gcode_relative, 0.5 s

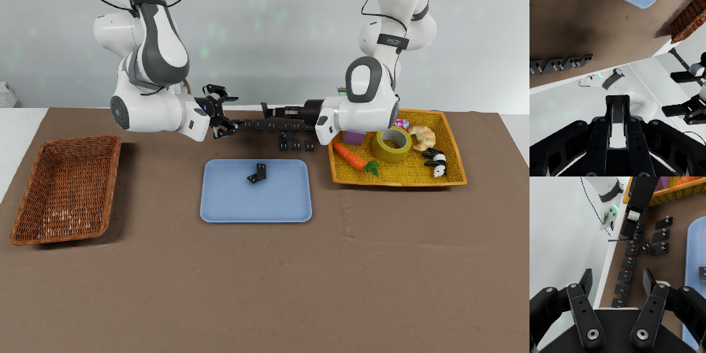R 313 -92 180, -55 68 -49, 79 22 -57, 66. L 287 6 152, -40 -84 -37, 58 -54 60, 15. Camera 1033 -45 868, -58 3 -81, 2 100 2

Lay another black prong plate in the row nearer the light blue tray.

T1 G91 G1 X20.1 Y-27.3 Z1.9 A-5.0 B-16.9 C12.2 S66.2
T2 G91 G1 X2.5 Y2.9 Z-23.5 A13.8 B-8.1 C-7.4 S0.4
